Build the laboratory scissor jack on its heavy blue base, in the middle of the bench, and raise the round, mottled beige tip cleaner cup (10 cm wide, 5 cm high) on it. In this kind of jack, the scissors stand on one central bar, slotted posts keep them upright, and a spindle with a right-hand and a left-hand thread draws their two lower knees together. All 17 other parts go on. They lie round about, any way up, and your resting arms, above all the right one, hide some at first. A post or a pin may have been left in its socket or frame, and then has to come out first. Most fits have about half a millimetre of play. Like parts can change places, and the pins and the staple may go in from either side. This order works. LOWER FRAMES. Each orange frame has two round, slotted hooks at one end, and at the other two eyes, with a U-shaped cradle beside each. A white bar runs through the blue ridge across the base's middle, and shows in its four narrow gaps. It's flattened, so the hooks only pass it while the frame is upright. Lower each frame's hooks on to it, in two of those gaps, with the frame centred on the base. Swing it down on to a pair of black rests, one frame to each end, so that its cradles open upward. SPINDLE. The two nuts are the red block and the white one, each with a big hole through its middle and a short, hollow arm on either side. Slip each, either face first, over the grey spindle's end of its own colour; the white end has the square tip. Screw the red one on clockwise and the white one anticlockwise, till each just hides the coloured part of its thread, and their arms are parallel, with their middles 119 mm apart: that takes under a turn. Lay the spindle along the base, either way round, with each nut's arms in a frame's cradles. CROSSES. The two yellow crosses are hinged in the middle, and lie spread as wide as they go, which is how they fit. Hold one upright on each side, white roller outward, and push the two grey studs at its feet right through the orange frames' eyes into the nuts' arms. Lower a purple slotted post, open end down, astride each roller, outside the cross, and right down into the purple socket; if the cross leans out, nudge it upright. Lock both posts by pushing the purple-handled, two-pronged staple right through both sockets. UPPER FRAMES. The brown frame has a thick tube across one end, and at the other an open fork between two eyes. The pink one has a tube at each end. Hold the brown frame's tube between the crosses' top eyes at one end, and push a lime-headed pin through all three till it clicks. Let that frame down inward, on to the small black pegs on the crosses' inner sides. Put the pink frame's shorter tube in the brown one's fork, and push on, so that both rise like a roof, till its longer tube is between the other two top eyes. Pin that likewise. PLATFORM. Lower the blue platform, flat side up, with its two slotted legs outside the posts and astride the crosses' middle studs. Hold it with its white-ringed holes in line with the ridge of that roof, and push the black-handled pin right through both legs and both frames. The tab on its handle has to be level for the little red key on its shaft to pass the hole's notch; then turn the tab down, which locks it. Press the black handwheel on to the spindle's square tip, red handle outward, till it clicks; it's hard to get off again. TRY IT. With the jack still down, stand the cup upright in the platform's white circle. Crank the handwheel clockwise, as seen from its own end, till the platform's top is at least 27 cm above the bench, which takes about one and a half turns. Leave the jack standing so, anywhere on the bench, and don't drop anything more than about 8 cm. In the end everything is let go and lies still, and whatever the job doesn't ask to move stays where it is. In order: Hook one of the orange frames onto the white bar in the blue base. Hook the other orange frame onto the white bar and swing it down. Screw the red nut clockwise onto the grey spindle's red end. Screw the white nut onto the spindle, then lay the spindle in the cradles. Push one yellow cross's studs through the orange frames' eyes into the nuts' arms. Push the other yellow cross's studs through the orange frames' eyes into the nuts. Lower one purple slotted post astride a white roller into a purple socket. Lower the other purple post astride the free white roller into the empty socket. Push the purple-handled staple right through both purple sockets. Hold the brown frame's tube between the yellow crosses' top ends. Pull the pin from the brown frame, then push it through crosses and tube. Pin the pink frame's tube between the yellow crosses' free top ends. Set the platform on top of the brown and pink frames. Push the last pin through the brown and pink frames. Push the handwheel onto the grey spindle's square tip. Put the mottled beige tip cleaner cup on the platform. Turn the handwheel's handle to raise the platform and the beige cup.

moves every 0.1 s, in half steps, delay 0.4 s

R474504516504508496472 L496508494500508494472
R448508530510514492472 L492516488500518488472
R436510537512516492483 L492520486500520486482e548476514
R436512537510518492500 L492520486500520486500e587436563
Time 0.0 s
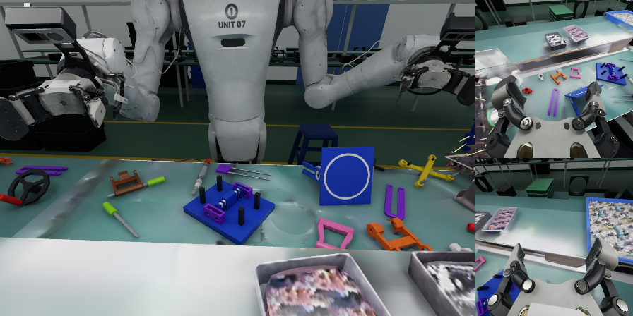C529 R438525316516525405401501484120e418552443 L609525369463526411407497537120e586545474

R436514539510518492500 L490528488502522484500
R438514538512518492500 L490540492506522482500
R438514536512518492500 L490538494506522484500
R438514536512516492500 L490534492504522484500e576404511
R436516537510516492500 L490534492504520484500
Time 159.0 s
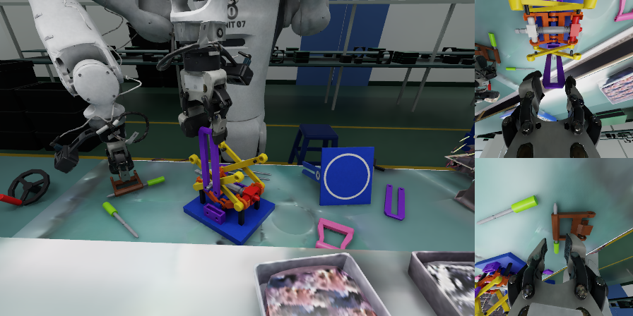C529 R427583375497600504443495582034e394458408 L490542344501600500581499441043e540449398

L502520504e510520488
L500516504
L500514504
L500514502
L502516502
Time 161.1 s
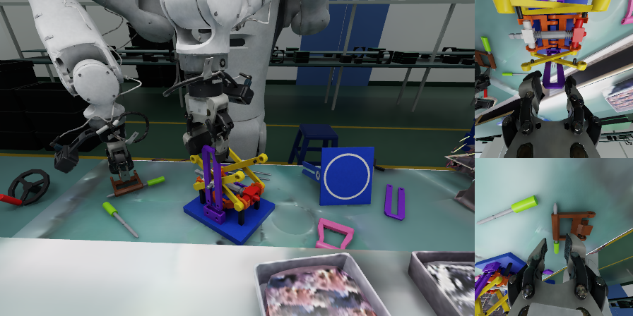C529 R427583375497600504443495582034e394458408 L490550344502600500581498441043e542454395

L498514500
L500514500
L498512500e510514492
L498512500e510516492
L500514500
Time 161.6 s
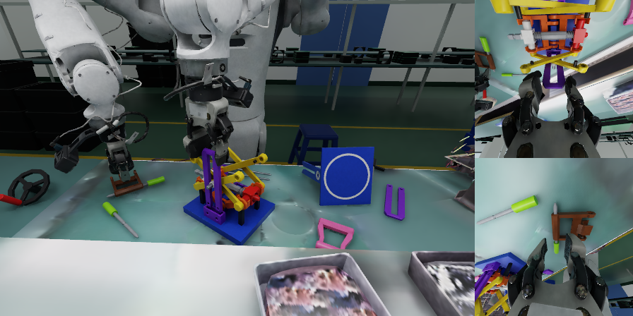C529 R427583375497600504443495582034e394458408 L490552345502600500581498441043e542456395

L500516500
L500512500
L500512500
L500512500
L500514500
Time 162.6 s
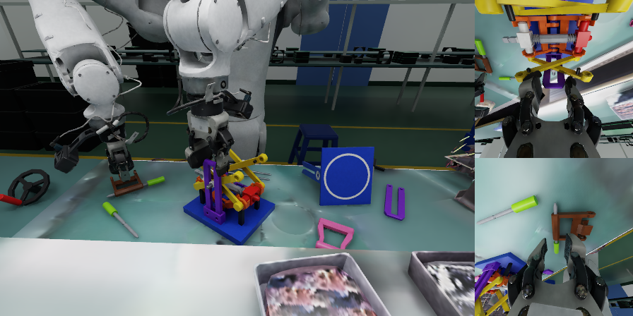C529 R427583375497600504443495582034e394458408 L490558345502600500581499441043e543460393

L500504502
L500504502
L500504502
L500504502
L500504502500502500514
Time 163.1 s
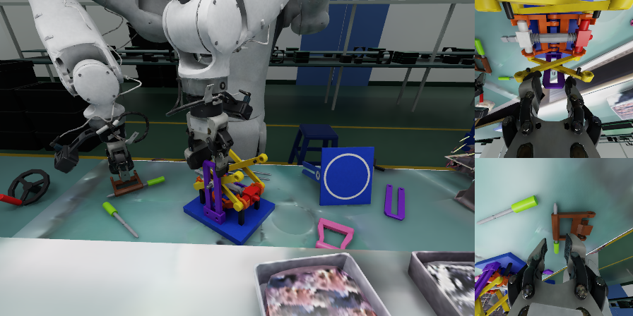C529 R427583375497600504443495582034e394458408 L490558345502600500581498441043e543461393

L500504502500502500513
L500504502500500500511
hold
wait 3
L500478500
L500456500
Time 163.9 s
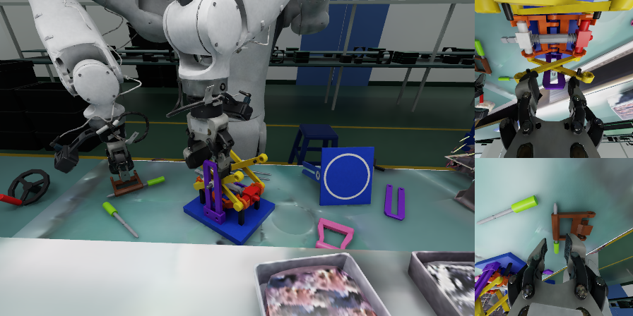C529 R427583375497600504443495582034e394458408 L490559345502600499580498441054e544460393

L510426498504494504500
L522408502508488506500
L540420500512480510500
L550442506516472512500
L558460508516468510500
L556464508514468510500
L554468508514468510500
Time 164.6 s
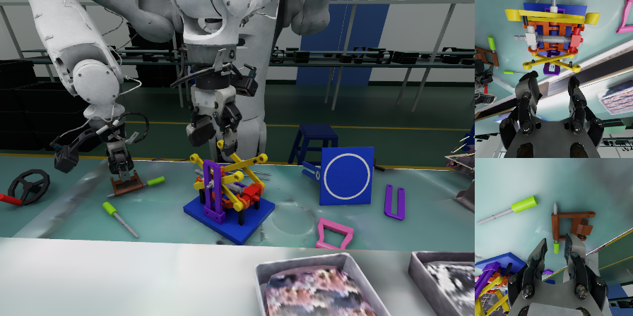C529 R427583375497600504443495582034e394458408 L495543346498600506585505448054e551454394

L554470506514466510500
L554476508514466508500e550480518
L556480508512466506500e548478520
L556482504510464504500
L554484506510464506500
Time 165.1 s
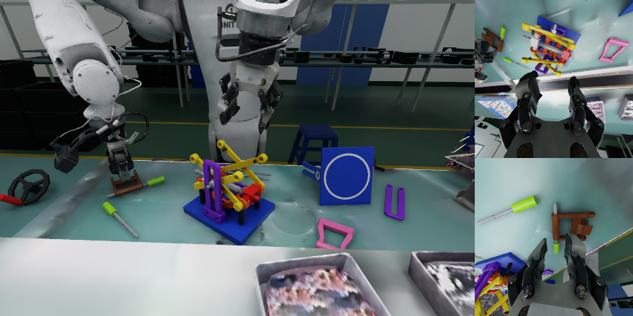C529 R427583375497600504443495582034e394458408 L509534348485597518595519478054e567449396

L552488506510464504500
L550490506510464504500
L548492506508464502500
L550494506508464502500
L548498508508464502500
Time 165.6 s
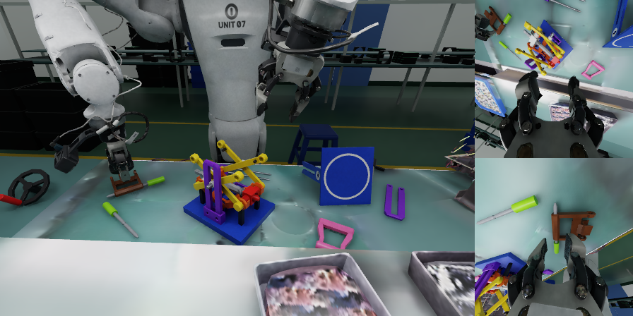C529 R427583375497600504443495582034e394458408 L523531351473594522596525512054e581446401

L548500506506464500500e536488530
L548502508506464500500e530482530
L550502506506464498500
L550506506506464498500
L546508506506464500500
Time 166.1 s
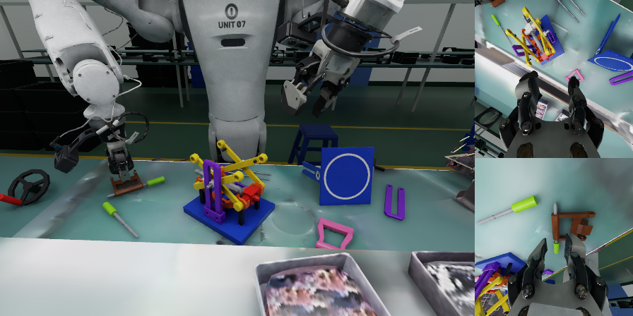C529 R427583375497600504443495582034e394458408 L535530352464592518586525545054e593446407

L546510508506464498500e516482528
L546512508506464498500e506472526
L550514506506464494500
L550518506506464496500
L546518506506464496500
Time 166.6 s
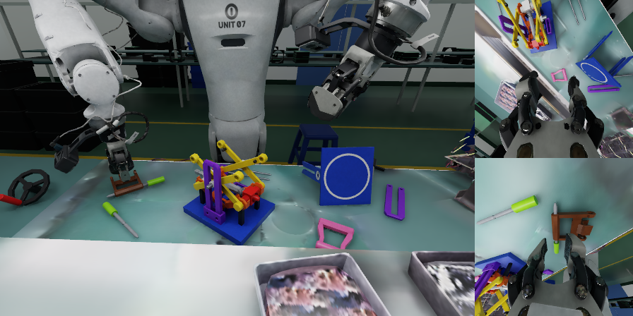C529 R427583375497600504443495582034e394458408 L547533354459591511565520573054e601445414

L546520508506464496500e492472518
L544522508506464496500e480464512
L552524506506464492500
L550526506506464492500
L546528506506464494500
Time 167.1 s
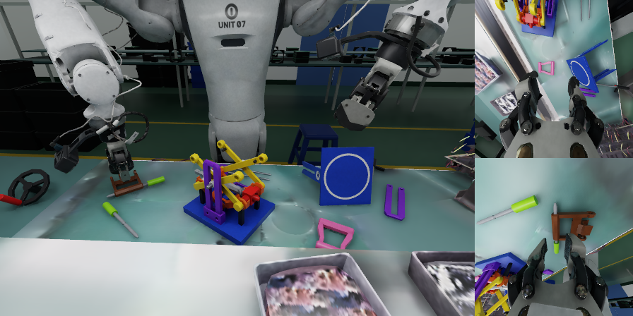C529 R427583375497600504443495582034e394458408 L558537356459591503537514592054e604442420

L546530506506464494500e480482500
L546530506506464494500e478482496
L548532508506464492500
L546534508506464494500
L546536508506466494500
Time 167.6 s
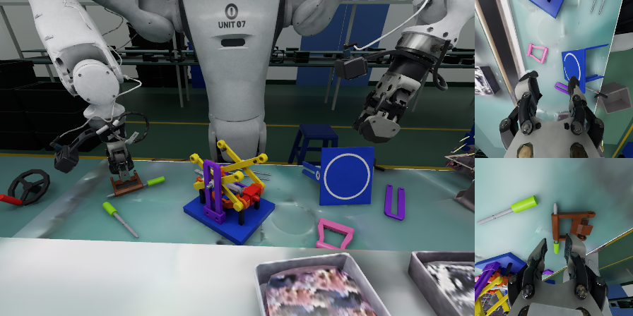C529 R427583375497600504443495582034e394458408 L569545357464593495504507600054e602437422

L546540508506464492500
L544542508506464492500
L544544510506466494500
L546546510506464496500
L546546508506464494500
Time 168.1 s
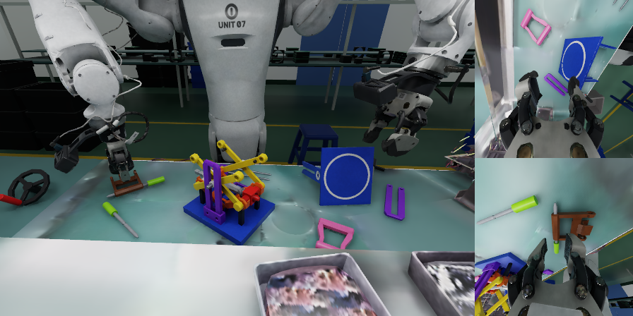C529 R427583375497600504443495582034e394458408 L581554358472595489470503595054e599436420

L546548506506464494500
L546550506506464494500e520532490
L544550506504466494500e524536492
L534544502502470498500
L526534502502478498500
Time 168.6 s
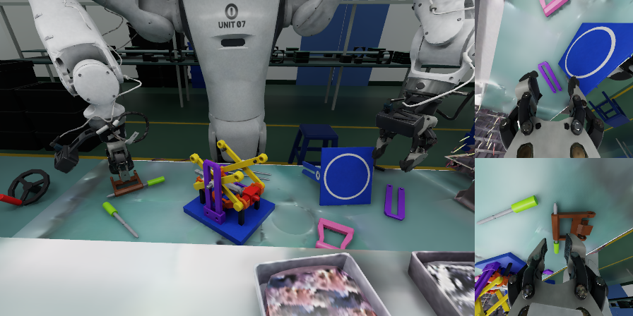C529 R427583375497600504443495582034e394458408 L592565360481597486440500580054e600440416

L522528500502482498500
L516524498502486498500
L514520498500490498500
L512516498500492500500
L510514498500492500500
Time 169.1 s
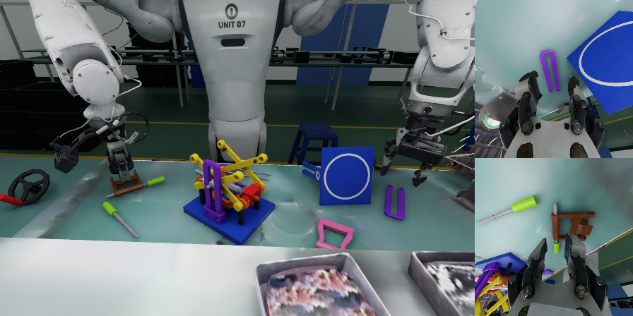C529 R427583375497600504443495582034e394458408 L600576362488598485422500563054e603447414

L508512496500494500500
L506510498500494500500
L506508498500494498500
L508510498500494498500
L506506496e508508502
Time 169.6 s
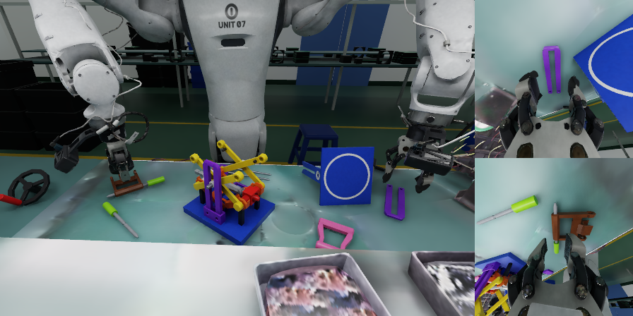C529 R427583375497600504443495582034e394458408 L603580362489598486418499557054e604450412

L502502496
L500498494
L500498494
L502498496
L502498496
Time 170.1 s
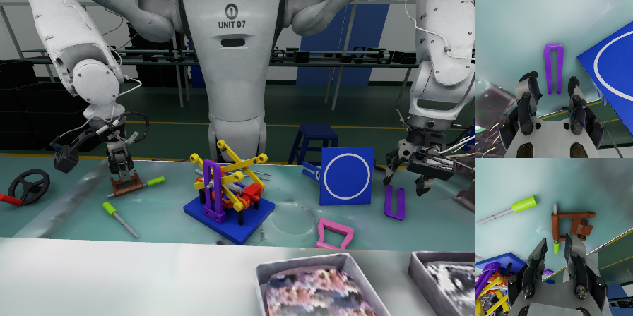C529 R427583375497600504443495582034e394458408 L604582363491599486415500553054e604453412

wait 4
L500518498
L498534496
L498538500
L498524500
L498518500
L498518498
L498518500
